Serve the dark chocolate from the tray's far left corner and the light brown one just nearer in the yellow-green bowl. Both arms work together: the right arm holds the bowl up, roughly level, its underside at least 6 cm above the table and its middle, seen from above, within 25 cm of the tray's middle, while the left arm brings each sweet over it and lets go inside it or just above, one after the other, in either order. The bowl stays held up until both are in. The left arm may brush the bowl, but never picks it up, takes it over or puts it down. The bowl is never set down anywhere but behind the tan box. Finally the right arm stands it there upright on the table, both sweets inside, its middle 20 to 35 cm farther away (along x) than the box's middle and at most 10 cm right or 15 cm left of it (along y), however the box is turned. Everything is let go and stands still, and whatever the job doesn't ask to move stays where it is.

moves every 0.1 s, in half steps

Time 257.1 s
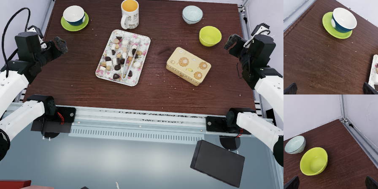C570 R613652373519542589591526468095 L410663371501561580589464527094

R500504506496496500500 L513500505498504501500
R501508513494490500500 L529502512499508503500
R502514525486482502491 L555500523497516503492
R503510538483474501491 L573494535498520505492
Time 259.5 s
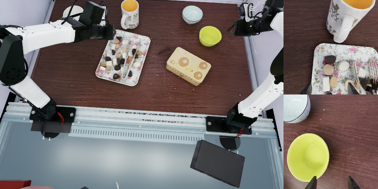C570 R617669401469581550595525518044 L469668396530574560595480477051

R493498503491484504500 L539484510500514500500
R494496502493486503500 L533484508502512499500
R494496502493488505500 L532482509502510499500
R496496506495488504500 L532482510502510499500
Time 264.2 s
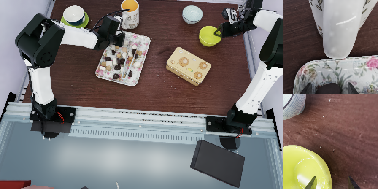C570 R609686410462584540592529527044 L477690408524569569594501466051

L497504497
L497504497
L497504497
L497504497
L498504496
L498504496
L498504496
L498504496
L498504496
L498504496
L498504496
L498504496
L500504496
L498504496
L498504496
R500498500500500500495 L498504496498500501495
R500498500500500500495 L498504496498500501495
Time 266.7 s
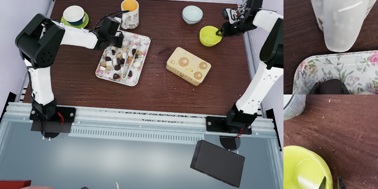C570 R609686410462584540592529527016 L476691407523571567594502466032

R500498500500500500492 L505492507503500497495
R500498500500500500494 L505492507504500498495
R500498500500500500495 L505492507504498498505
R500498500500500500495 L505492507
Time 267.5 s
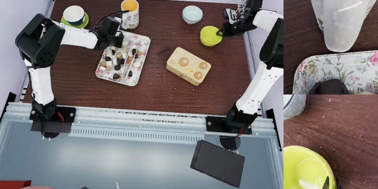C570 R608686410462584539592529527008 L476691407522571567594502466032

R470408495 L507444512
R445386499 L510422509500500496500
R428376499507502497500 L512402508500500494500
R415406494507504497500 L514388503496502491500
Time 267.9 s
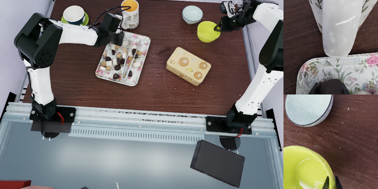C570 R599673408461584538591530529008 L477687408521573565594503466032

R412440491504504498500 L516378502495502487500
R417468488501508497500 L516384496490502487500
R451488492499510498500 L510414492491500489500
R453494491501510497500 L507422486487500490500
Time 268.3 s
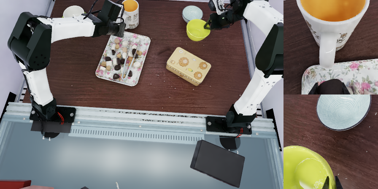C570 R584669405460585535590530530008 L480675408525575562593498465032

R447488498506510498500 L507420484485500489500
R430482498507510497500 L511402485484500487500
R442478506510506498500 L510410492490500487500
R442476506511508500500 L515416485487500488500
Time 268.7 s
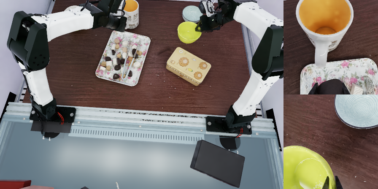C570 R573669402461586534591530530008 L483667407528578556593493464032

R445478508511510500500 L521422476483500490500
R432478504511510500500 L531414474479500487500
R445478508511508500500 L526436479485500489500
R440478505511508500500 L535468468479502491500
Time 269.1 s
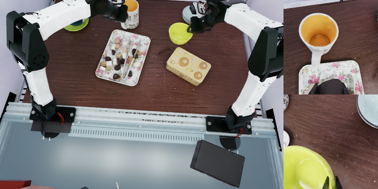C570 R562669400461586533591530530008 L486654407533578553592485465032

R443476508513510499500 L546494459472504494500
R429476507513510499500 L562492457469504493500
R444476512513508499500 L548486465477504492500
R436474513513508501500 L548486463479502491500
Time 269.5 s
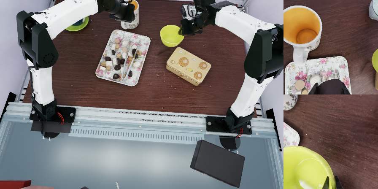C570 R552670397462586533591529530008 L494653403536582544591479464032

R437472520513510501500 L548490463477502492500
R423470523514510503500 L565488464477502492500
R437474526514510503500 L554492467482502492500
R433486521510508503500 L551504460478502494500
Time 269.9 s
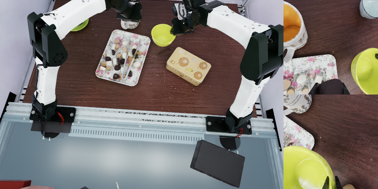C570 R541666395461585535591529531008 L503652400539584537590474465032

R435496520508510499500 L551510460474502494500
R436494522508510499500 L552506468477500490500
R438494517508508499500 L553520465480502493500
R451494513506510500500 L544530460483500496500
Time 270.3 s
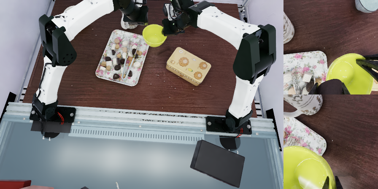C570 R531666395461585536591529531008 L510656397541586529589469467032

R472496520506510500500 L537522470490500496500
R482496520506510500500 L532518478493500494500
R489498522506510498500 L527514487498500494500
R489496522506508498500 L523518493
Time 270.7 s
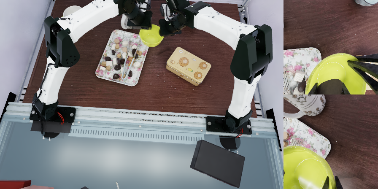C570 R528666394462585536591529529008 L514659394542587527589468467032

R489496522506508500500 L520524492
R491498519506506500500 L518526491
R495498519506506500500 L516526491
R496498521506506500500 L515524494
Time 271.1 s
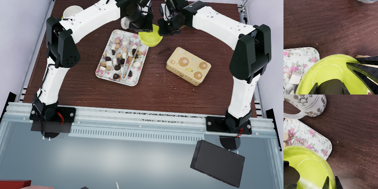C570 R527666394462585537591529529008 L515662393542587526589467467032

R498498520506506500500 L513516495
R498498520506506500500 L514512497
R497498519506504500500 L513514495
R496496517506504500500 L510514494
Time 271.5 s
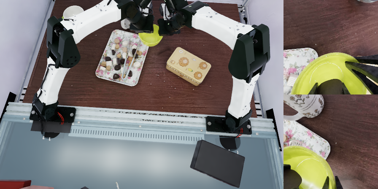C570 R528666396464585538592527527008 L516663393542587527588467467032

R495492513 L508514494
R495492509 L507510495
R495494504 L506508498
L505508496
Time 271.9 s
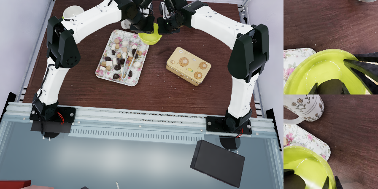C570 R527666397464584540592527527008 L517663393543586527588467467032

L505508496
L505508496
L503506497
L503502497
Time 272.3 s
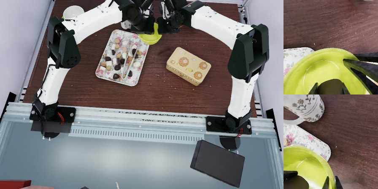C570 R527665397464584540592527527008 L517664393543587526588466468032

L500500500
hold
hold
L498498501500500500514
L498498501500500500512
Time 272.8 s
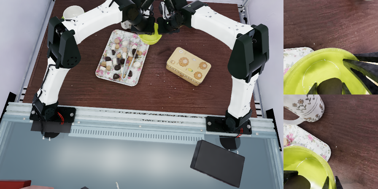C570 R527665397464584540592527527008 L517665393543587526588466468034

L500500500500500500509
hold
hold
hold
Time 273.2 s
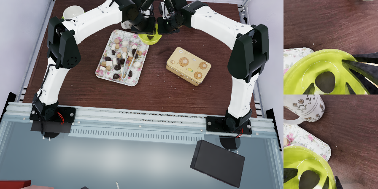C570 R527665397464584540592527527008 L518664393543586526588466468044

L494482500
L490464502
L468434507502498504500
L448408510506498504500
L424426514510494509500
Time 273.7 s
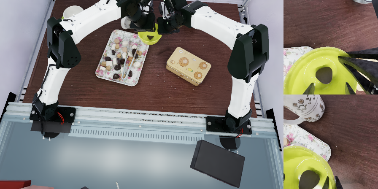C570 R527665397464584540592527527008 L516659392542587526589467468044

L399450518516492513500
L385454521523492514500
L416446522525494509500
R507502501 L406458534527490513500
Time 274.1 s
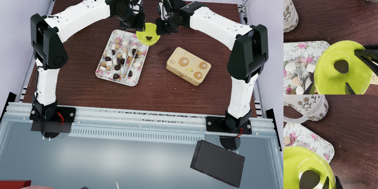C570 R525665396462584540592528529008 L503657393536588531591473469043

R512502504 L403474542528488516500
R510502503 L395486534529490518500
R506502500 L425468529528494510500
R503502497 L435466531533496506500
